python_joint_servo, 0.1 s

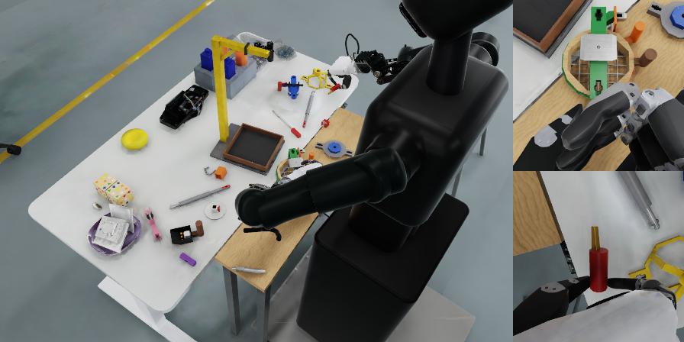R joints 28 -41 32 73 -115 6 -29, 432 -409 58, 7 2 -100, 98 -17 6, 17, tips -15 125 191, -16 170 200, -26 128 150, -48 134 143, -69 139 137. L joints -54 33 16 -81 -146 41 23, 261 62 87, 37 -33 -87, -66 -75 0, 32, tips 57 129 192, 60 184 201, 60 135 146, 80 139 136, 101 145 128. Camera -145 775 1143, 40 -48 -78, -77 -64 0
right.servo_j([0.489, -0.715, 0.565, 1.273, -2.005, 0.112, -0.512])
right.gripper.move(0.017)
right.move_thumb(-0.015, 0.125, 0.191)
right.move_index(-0.016, 0.170, 0.200)
right.move_middle(-0.026, 0.128, 0.150)
right.move_ring(-0.048, 0.134, 0.143)
right.move_little(-0.069, 0.139, 0.137)
left.servo_j([-0.948, 0.583, 0.285, -1.410, -2.547, 0.716, 0.406])
left.gripper.move(0.032)
left.move_thumb(0.057, 0.129, 0.192)
left.move_index(0.060, 0.184, 0.201)
left.move_middle(0.060, 0.135, 0.146)
left.move_ring(0.080, 0.139, 0.136)
left.move_little(0.101, 0.145, 0.128)

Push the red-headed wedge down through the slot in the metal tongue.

right.servo_j([0.499, -0.734, 0.573, 1.325, -1.980, 0.153, -0.514])
right.gripper.move(0.000)
left.gripper.move(0.037)
left.move_index(0.060, 0.183, 0.201)
